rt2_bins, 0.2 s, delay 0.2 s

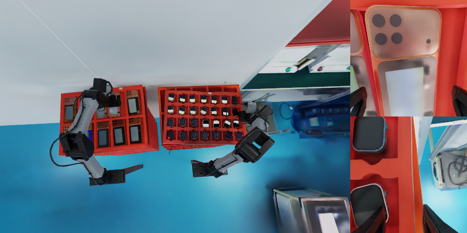R 335 -571 -18, 49 5 -87, -9 -99 -11, 45. L 439 258 74, 15 -2 -99, 3 -100 2, 97. Camera 100 -109 1063, 22 -1 -97, -7 -100 0

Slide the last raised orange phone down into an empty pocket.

0 128 128 128 128 128 128 140 128 128 128 127 127 129 1
